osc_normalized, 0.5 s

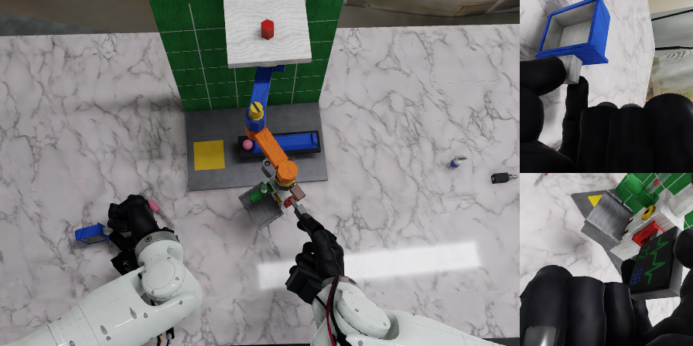R 353 -100 194, 94 35 5, -5 0 100, 41, tips -23 -128 201, -10 -177 195, -30 -137 94, -13 -136 82, 2 -128 80. L 382 263 45, -17 71 -68, 97 24 1, 10, tips -24 157 180, -16 163 175, -29 139 86, -18 136 76, 1 130 70. Camera 165 -24 1124, 29 0 -96, -2 -100 0

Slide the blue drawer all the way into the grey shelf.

[-0.001, 0.000, -0.002, 0.000, 0.000, 0.000, 1.00, 0.000, 0.000, 0.000, 0.000, 0.000, 0.000, 0.000, 0.000, 0.000, 0.000, 0.000, 0.000, 0.000, 0.000, 0.000, 0.005, -0.020, 0.142, 0.003, 0.001, -0.003, 1.00, 0.000, 0.000, 0.000, 0.000, 0.000, 0.000, 0.000, 0.000, 0.000, 0.000, 0.000, 0.000, 0.000, 0.000, 0.000]
